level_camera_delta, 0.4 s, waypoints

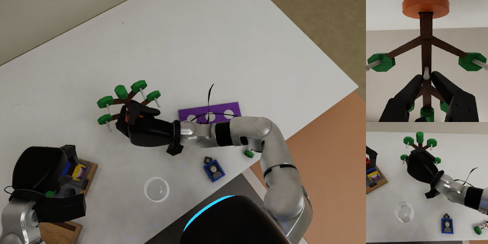R -156 629 265, -47 9 88, -88 -1 -47, 15, tips -4 86 144, 2 119 142, -47 55 75. L -294 643 90, 0 100 -1, 28 1 96, 27, tips 12 83 134, 13 128 132, 55 59 66. Camera 765, -1 95 32, 100 1 0

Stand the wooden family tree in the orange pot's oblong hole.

R501501500500501499521t500500500i500500500 L500500500500500500534t500497501i501502500
